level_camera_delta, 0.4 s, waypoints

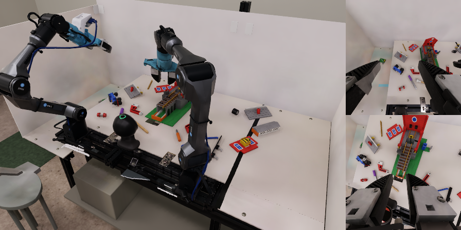R -38 479 954, -5 90 44, 98 14 -17, 33. L -324 368 1048, 40 61 68, 87 -3 -48, 94. Camera 840, 0 57 82, 100 0 0

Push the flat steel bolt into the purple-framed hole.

R353583499489486495499
